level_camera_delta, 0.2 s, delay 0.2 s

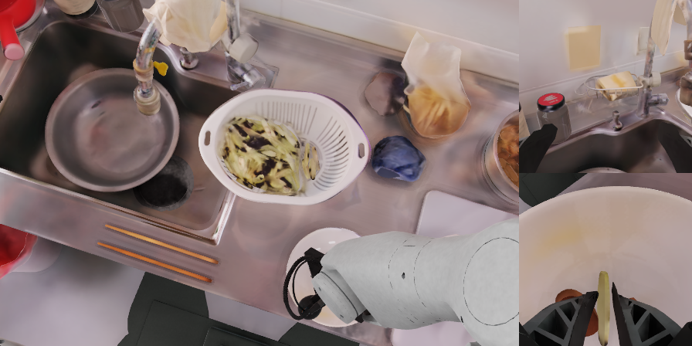R 128 915 40, -1 100 0, -61 -1 79, 17. L -440 656 344, 72 26 64, 66 1 -75, 82. Camera 937, 0 96 28, 100 0 0

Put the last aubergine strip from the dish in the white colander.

R501503500500499500488
